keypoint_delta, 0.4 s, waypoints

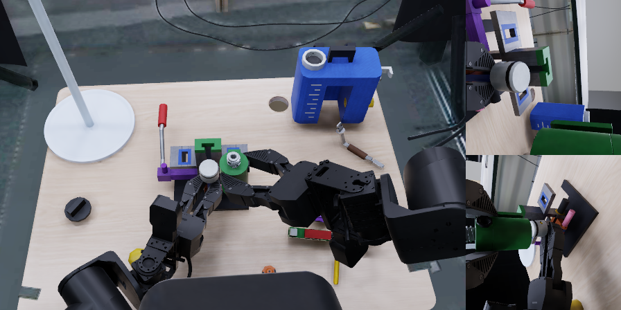R 9 673 397, -61 53 59, -69 0 -72, 48. L -48 833 464, 32 30 90, 94 1 -34, 14. Camera 906, 0 84 54, 100 0 0

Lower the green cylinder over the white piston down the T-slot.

R457498559466499467525499528 L500500500496500501504500498
